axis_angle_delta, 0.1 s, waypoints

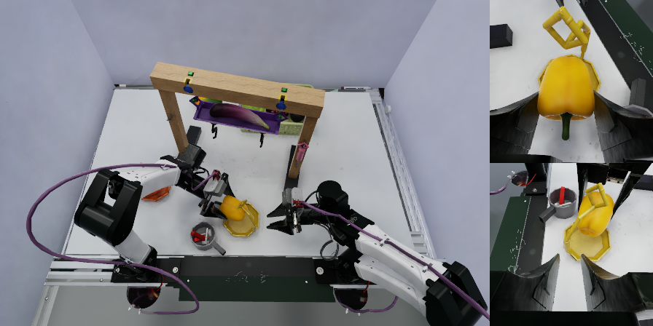R 120 -64 117, 3 97 -24, 100 -3 -2, 31. L 177 59 79, -35 -87 -34, -93 37 0, 68. Camera -172 21 944, 51 -1 -86, 0 -100 1

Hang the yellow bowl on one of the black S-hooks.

right position: 0.0 0.0 -0.1; rotation: -0.13 0.12 -0.98 0.6; gripper: 3.0
left position: -0.1 -1.0 -0.3; rotation: -0.12 -0.50 0.86 1.0; gripper: 2.7
